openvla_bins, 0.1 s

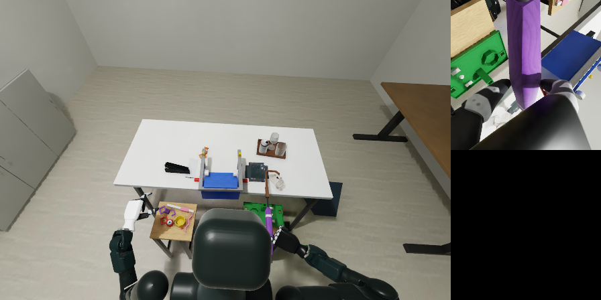R 217 407 985, -52 -11 85, -69 -54 -49, 33, tips 8 69 189, 24 122 187, 7 87 132, -14 98 127, -34 112 121. L -363 261 1032, 70 -25 67, -45 -88 13, 72, tips 7 83 192, -3 155 195, 15 94 146, 37 102 140, 57 114 132. Camera 1134, 2 -62 -78

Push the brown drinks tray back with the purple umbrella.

128 129 128 127 128 128 25 128 128 128 128 128 128 128 128 128 128 128 128 128 128 128 128 128 128 128 128 128 192 128 128 128 128 128 128 128 128 128 128 128 128 128 128 128
